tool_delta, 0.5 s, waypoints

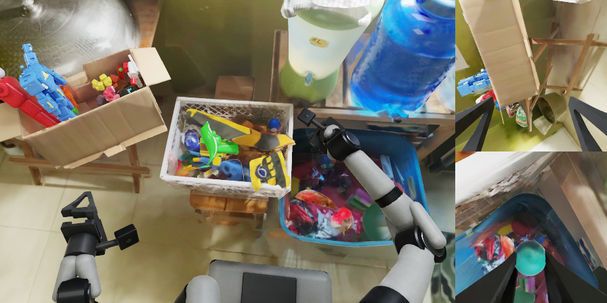R 232 964 478, -18 90 39, 63 -20 75, 29. L -357 703 179, -18 47 87, -6 87 -48, 89. Camera 1388, -6 91 41, 100 6 0

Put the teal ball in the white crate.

R605502446501507487495 L500500500500500500499
